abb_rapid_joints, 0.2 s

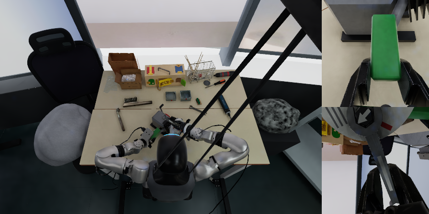R joints -127 -86 119 -45 -95 -6 8, 265 -19 216, 54 72 -44, -84 43 -34, 14. L joints 128 121 101 -41 -78 7 18, 237 104 77, 61 -48 -63, -62 -79 0, 30. Camera -153 33 1061, 53 2 -85, 3 -100 -1
T_ROB_R: MoveAbsJ [-127.2,-85.7,119.2,-45.1,-95.1,-5.7,8.2], vmax, fine, tool0;
T_ROB_R: g_MoveTo 13.8;
T_ROB_L: MoveAbsJ [127.9,120.7,100.8,-41.2,-77.9,6.5,18.4], vmax, fine, tool0;
T_ROB_L: g_MoveTo 30.1;

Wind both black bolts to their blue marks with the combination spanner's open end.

T_ROB_R: MoveAbsJ [-126.8,-86.6,118.9,-40.8,-83.5,-4.5,4.8], vmax, fine, tool0;
T_ROB_R: g_MoveTo 0.0;
T_ROB_L: g_MoveTo 0.0;
